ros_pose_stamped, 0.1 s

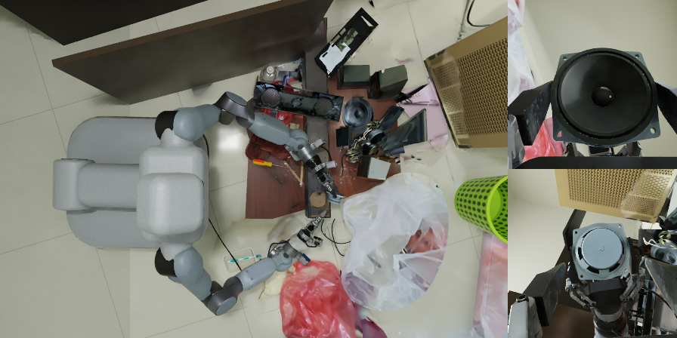R 559 -104 298, 61 77 19, 28 1 -96, 74. L 604 -37 314, 55 -80 23, -38 0 92, 82. Camera 203 107 2017, 3 -2 -100, 100 1 3
right_pose: {position: {x: 0.5595, y: -0.1042, z: 0.2985}, orientation: {x: -0.620, y: 0.144, z: -0.332, w: 0.697}}
right_gripper: {position: 0.0743}
left_pose: {position: {x: 0.6043, y: -0.0373, z: 0.3140}, orientation: {x: 0.615, y: 0.088, z: 0.348, w: 0.702}}
left_gripper: {position: 0.0824}

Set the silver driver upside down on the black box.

right_pose: {position: {x: 0.5778, y: -0.0769, z: 0.3079}, orientation: {x: -0.618, y: 0.143, z: -0.332, w: 0.698}}
right_gripper: {position: 0.0756}
left_pose: {position: {x: 0.6043, y: -0.0373, z: 0.3140}, orientation: {x: 0.614, y: 0.088, z: 0.349, w: 0.702}}
left_gripper: {position: 0.0417}
